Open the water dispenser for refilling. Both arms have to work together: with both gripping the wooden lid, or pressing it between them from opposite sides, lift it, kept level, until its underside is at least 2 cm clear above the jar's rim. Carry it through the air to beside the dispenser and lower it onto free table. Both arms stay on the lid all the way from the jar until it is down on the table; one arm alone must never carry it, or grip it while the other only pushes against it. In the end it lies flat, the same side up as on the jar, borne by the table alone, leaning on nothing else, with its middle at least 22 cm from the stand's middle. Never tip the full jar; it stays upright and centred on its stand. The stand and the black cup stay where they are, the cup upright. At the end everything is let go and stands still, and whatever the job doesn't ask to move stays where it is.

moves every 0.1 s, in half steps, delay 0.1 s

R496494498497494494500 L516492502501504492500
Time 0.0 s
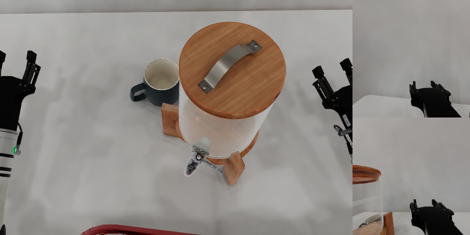C568 R572649337466486593592517536059e578616243 L424649342509482598598483488060e428616241

R491486495495490489500 L531484506504508483500
R484484488492486481500 L536478502500520496500
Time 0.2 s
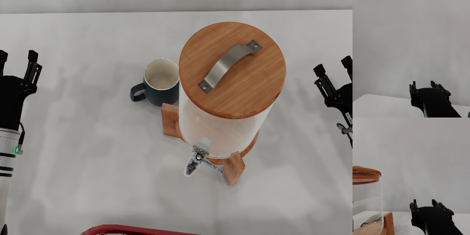C568 R572647337463488592591515538059e575617241 L425648342510481598597479486060e427616241

R478486482487480479500 L538476498495530513500
R484480484487480477500 L521472491492530521500e373444481
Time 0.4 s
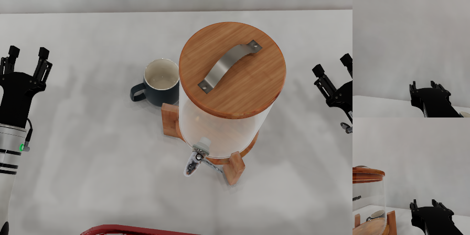C568 R570645336457494590589511544059e572619237 L432646342519481596595478477060e421613241

R484478484487480475500 L515470490492530521500e399442484
R482476484489480475500 L528474485493532523500
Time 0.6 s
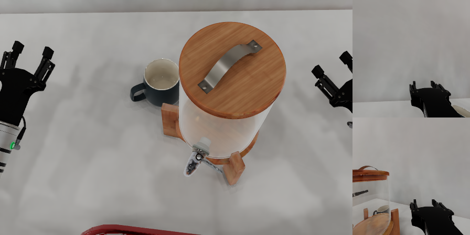C568 R568642334450502586586506550059e571619234 L435643342531486594593484467060e409608240

R484474484489480475500 L532472484493530523500
R486472482489478475500e538490481 L537468486493530523500
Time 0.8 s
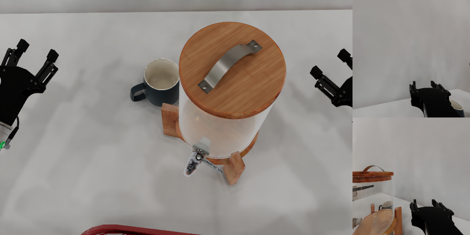C568 R566639333444510582583501556059e573619233 L439640340542491590590490457060e401602240

R484470482489478475500e548486484 L539466485493530523500
R492470483489480475500 L542466483493530525500e452428502
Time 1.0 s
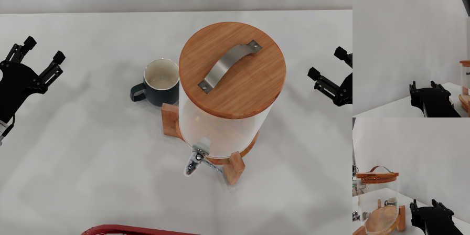C568 R563636331438518576577498563059e576618232 L443637338552497585585495447060e395594241

R490470483489480473500 L544464481493530525500e460428501
R484470484489478473500 L544470477491530527500
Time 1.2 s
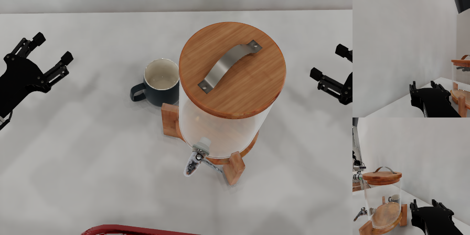C568 R562633329435526571573494568059e581617231 L448634336562504579579499438060e391587241

R482468484491478475500 L546468477491528527500
R482468484491478475500 L548462478493528527500
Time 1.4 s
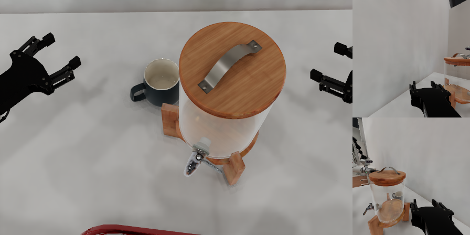C568 R560630328432535565567491574059e586614233 L454631333569513571572503430060e388578243

R482468484489476475500 L550464476491528527500
R482468486489476473500 L550464478491526529500e496414517
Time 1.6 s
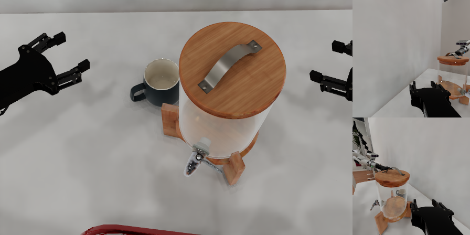C568 R558627326431543558560490579059e590611236 L459628330574522563564506423060e386569246

R484468486491478473500 L552462478492526531500e504414514
R484470486491478475500 L549468474492524533500
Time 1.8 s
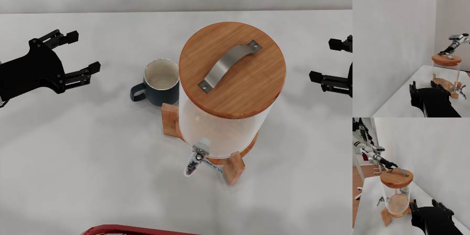C568 R556624324430552550553489584059e595607241 L465624327577532555556508417060e386560248

R484472486489476475500 L550466476492522531500
R482470486491476475500 L550462478492522531500
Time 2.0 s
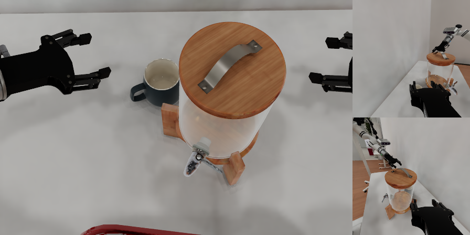C568 R555621322432559542545488589059e599603246 L470622324577543547548509413060e389550251

R482470488491476475500 L552460480494522533500
R482472488491476475500 L554460482494522533500e553418524
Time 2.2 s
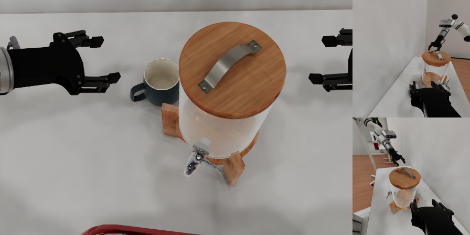C568 R553619321434567534536489592059e601597252 L475620321575554539541509409060e393540254

R483472490491478477500 L554464480494522531500
R483476490489478477500 L546474480494522535500
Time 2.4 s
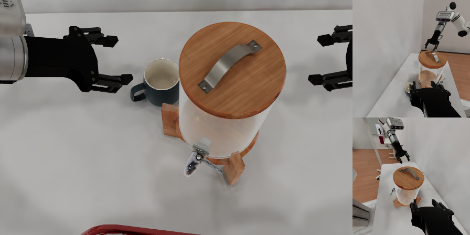C568 R551616319437573526528490595059e602591259 L480616319571563531535507406060e399532257

R485478490489480479500e506430548 L540478481492520531500
R491482495496486486500e511446525 L529484489498516520500
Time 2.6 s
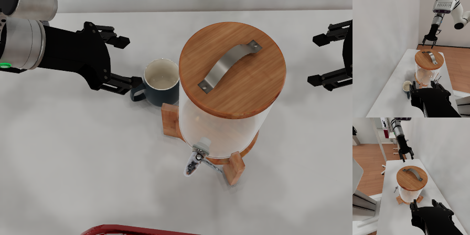C568 R549615318442579518520492598059e602585264 L484614317565572524529506404060e405527259

R496484498497488488500 L525490487496512519500
R494490497494488487500 L520494486492510521500
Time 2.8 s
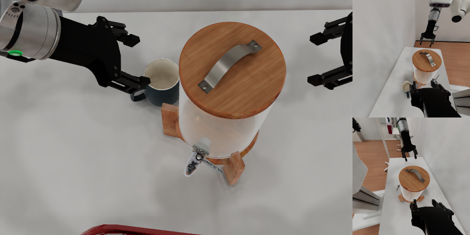C568 R549613317445582514515493599059e603580267 L486613315560577520524506403060e409524260

R490488497496488486500 L525492489494510519500
R494492499497490490500e500460516 L519496490495508513500
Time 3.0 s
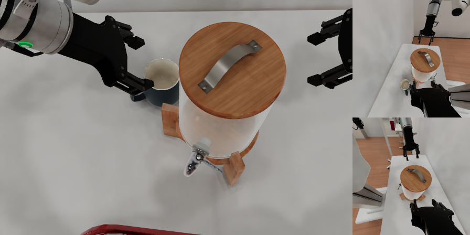C568 R548612317448585510510495599059e602576270 L488612314555582516521505402060e413522262

R496494498495492491500e501460512 L515496492495506513500
R496492500497492490500 L513496492494504515500
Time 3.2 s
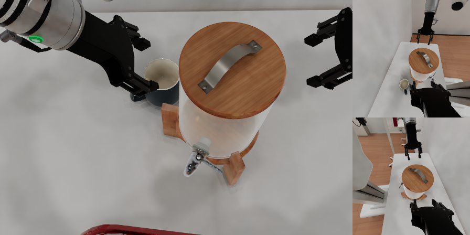C568 R547612316451587506507497600059e601573272 L490612313552585514519504402060e416521264

R492492499497490490500 L517496492494508515500e529510521
R494494497495490491500 L515498490493508513500e527514523
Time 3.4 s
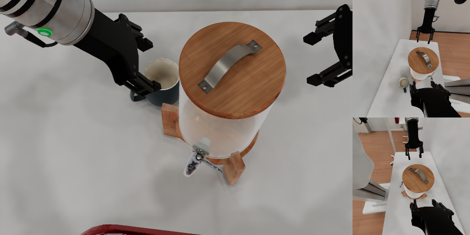C568 R547612316454589504504498600059e600569274 L491611313547587511518503402060e420521265

R496494498497492492500e491466513 L507506493493504513500
R498496500499496494500e500474504 L505504495495502509500
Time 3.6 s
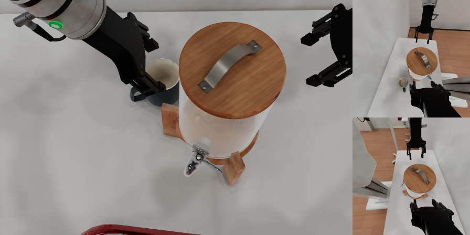C568 R546612316457590500500500600059e599567276 L492611312544590508516501401060e422522267

R498494504 L506500497
R498496502 Le494506503
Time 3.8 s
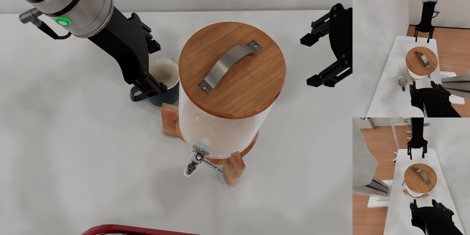C568 R546611316458591500499500600059e599565276 L493611312542591507515500401060e424522268

hold
hold
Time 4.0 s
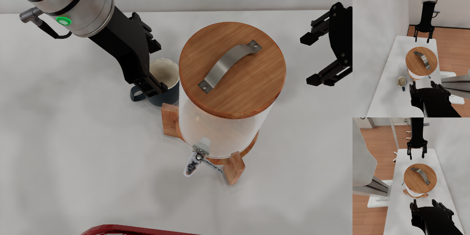C568 R546611316458591500499500600059e599565276 L493611312542591507515500401060e424523268

hold
hold
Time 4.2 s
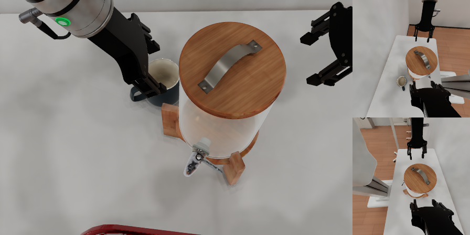C568 R546611316458591500499500600059e599565276 L493611312541591506515500401060e424523268

hold
hold
R483514494 L518516498
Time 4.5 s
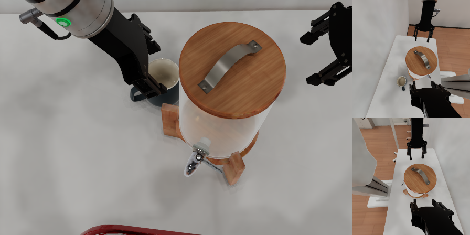C568 R546611316458591500499500600059e599565276 L493611312541591506515500401060e424523268

R469530490 L532534494
R469530490 L534532494
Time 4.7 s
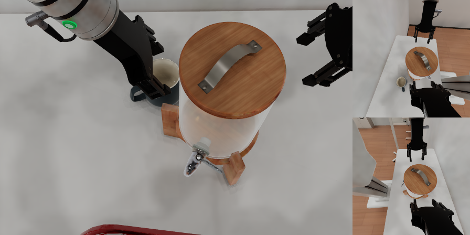C568 R544612315458591500500499600059e598566276 L495613311542591506516500401060e425524269

R473520495 L526518501e506526517
R478508499 L523506505e500526516
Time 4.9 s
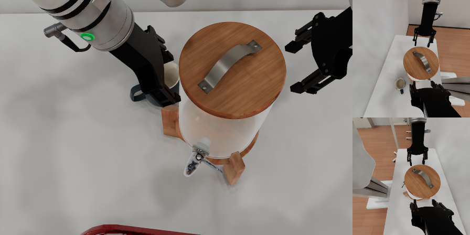C568 R541615315458591500500500600059e598568276 L498616311542591506515500401060e427525271

R480502498e498494502 L512506503
R477496497e498490502 L518498498
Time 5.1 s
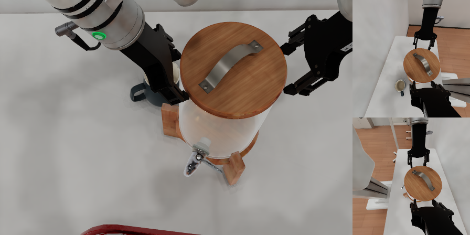C568 R539616314458591500500500600059e597568277 L500616311541591506515500401060e427528272

R471488493 L530490498
R471486493 L530486498e505512507
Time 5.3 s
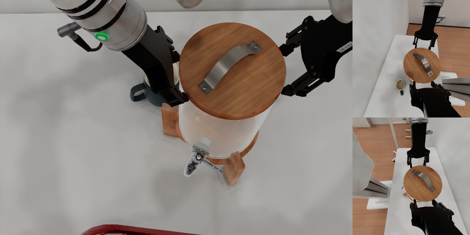C568 R538616314460592500501501600059e597567277 L500617311539592506516500401060e428528273

R471482495501496508500 L532482498501502494500e497516508
R467472496501496508500 L532472500501502492500
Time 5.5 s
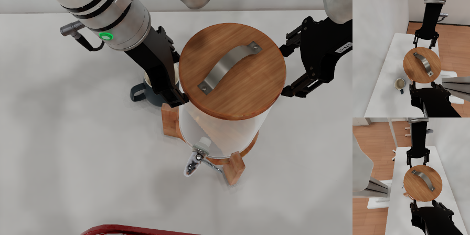C568 R538616314462592500502501600060e596566278 L500617311537593506516500401061e429529274

R465462496501494508500 L536462500501500492500
R463448496501494510500 L540444499503500490500
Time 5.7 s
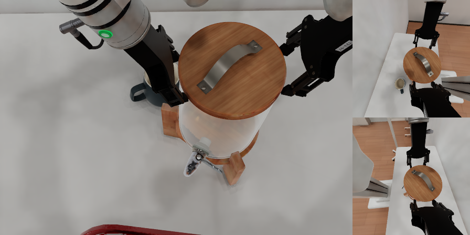C568 R538614314462593500502501600060e596565278 L500616311537593505516500401061e429529274

R463438494501496510500 L546428499503502488500
R461428495503494510500 L548418500503502488500
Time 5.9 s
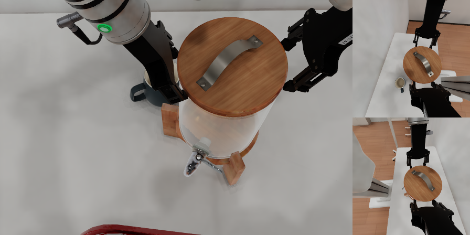C568 R538610314463593500502501600060e595563279 L500613311536593505516500401061e429528273

R461422495503494512500e493448507 L552412500503500488500
R461446495501494512500e496464502 L552434498502500486500
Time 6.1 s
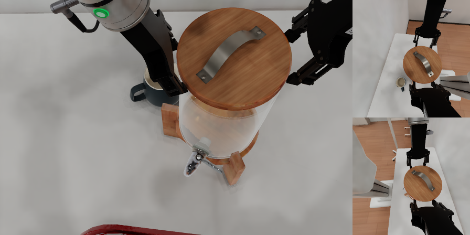C568 R538605313464593500502501600060e594559280 L500607311535594505516500401061e430526272

R461470496501494512500 L550458500504502483500
R459482495502494514500 L550468500502502484500
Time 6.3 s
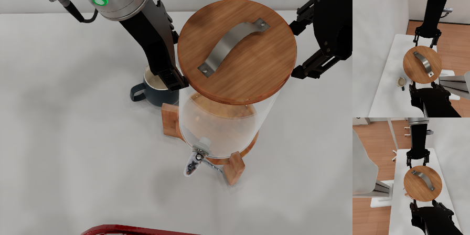C568 R538601313464593500502501600060e594555280 L500604311534594506516500401061e431525272

R461482495502494514500 L550470500502502484500
R461484495502494514500 L550470498502500484500
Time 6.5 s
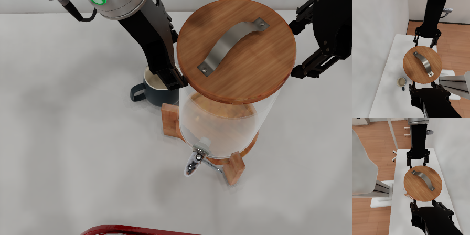C568 R538601313464593500503501600060e594555280 L500604311534594506515500401061e431524272

R461484495501494512500 L550470498502500484500
R461484496501494512500 L550470500502502484500
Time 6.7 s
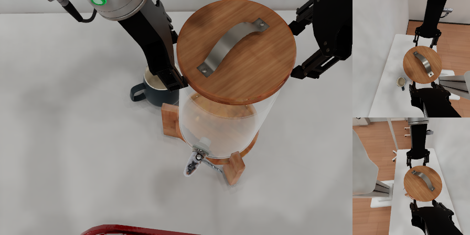C568 R538601313464593500502501600060e594555280 L499604311534594505516500401061e431524272

R461484496501494512500 L553470502502502484500
R461484496502494514500 L553470502502500484500
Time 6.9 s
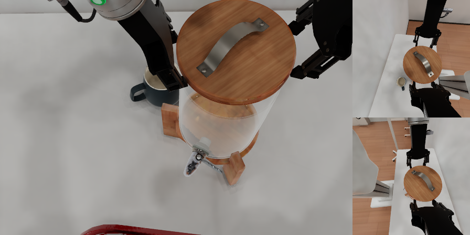C568 R538601313464593500503501600060e594555280 L499604311534594505515500401061e431524272

R444484488502494514500 L533472492502500484500
R425484481501494512500 L514472484502500484500
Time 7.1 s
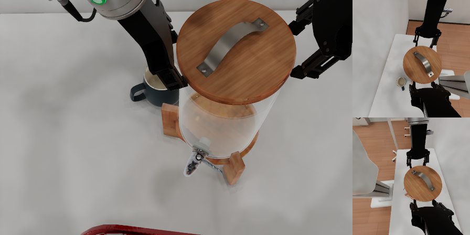C568 R537601313464593500503501600060e594555280 L499604310534594505515500401061e430524271

R404484475502492514500 L493472479502500484500
R394486472504492514500 L485472476502500484500
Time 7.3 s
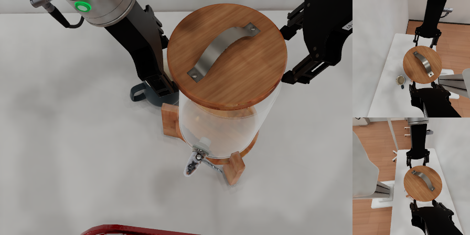C568 R533601311464593500503501600060e593555281 L495604308534594505516500401061e426523269

R402486475504494514500 L493472479502500484500
R404486473502494514500 L493472479502502484500
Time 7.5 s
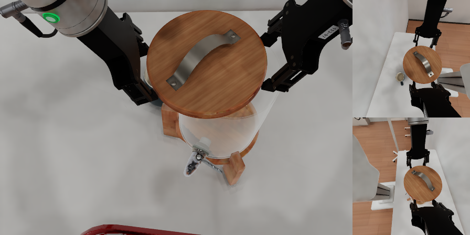C568 R527602308464593500503501600060e590556283 L489604306534594505516500401061e420523267

R398488470502496514500 L487474475504502483500
R394488468502494514500 L483478474502502486500
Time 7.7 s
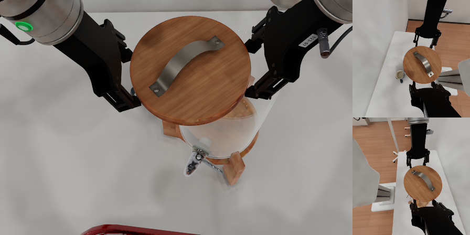C568 R521602306464593500503501600060e587556284 L483605303535594505515500401061e415522263

R394490468504496514500 L483480476502504486500
R393492466504498514500 L483482476502506486500
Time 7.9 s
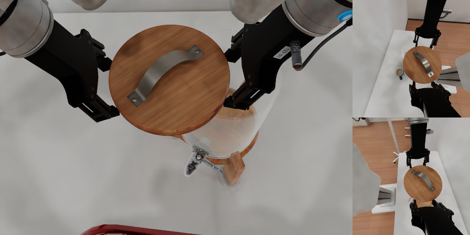C568 R515603303464593500504501600060e584556286 L477605301535594505514500401061e410522260

R393492466504498516500 L483484474502506484500
R393496466502500516500 L485490472502506486500
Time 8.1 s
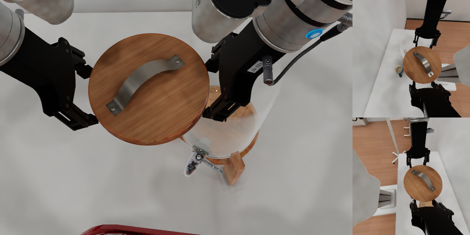C568 R509604300465594501505501600060e580556288 L470606298535594505512500401061e406522256

R393500464502500516500 L483496472500506486500
R393498466504500514500 L485496472500506486500
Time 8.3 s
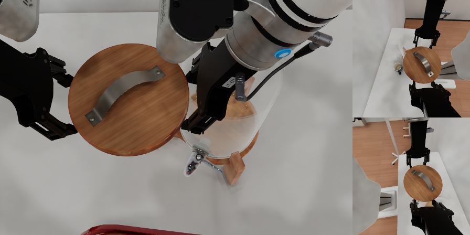C568 R502606296465594502507501600060e576556289 L464607296535593504510501401061e402522251

R395502466504502516500 L487502471500506486500
R397508466504502516500 L489510471500506486500
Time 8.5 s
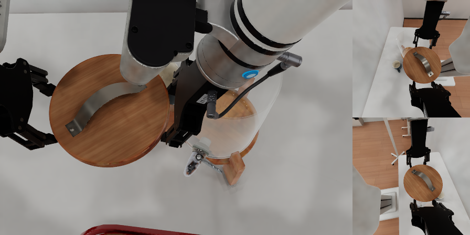C568 R496608293465594503510500600060e571557290 L458609293536593504508501400061e398523247

R400512468502502516500 L490514469498506486500
R403518467502502516500 L495520470498508486500
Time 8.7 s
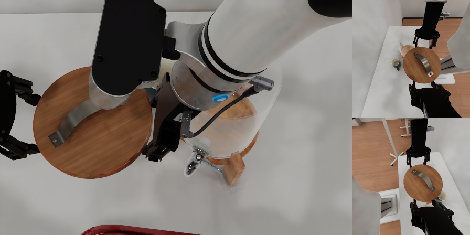C568 R490612290466594504512500599060e566558291 L452613291536593503506501400061e396523244

R408524469504502516500 L498528470496508486500
R410524468504502518500 L500534468497506488500
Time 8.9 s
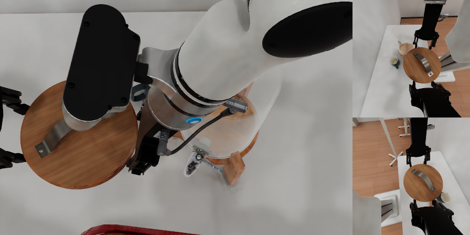C568 R486616287466594505515500599060e561560291 L447616289537593503503502400061e394525242

R414528470502502518500 L506542467497506488500
R416532474502504518500 L509548471497508488500
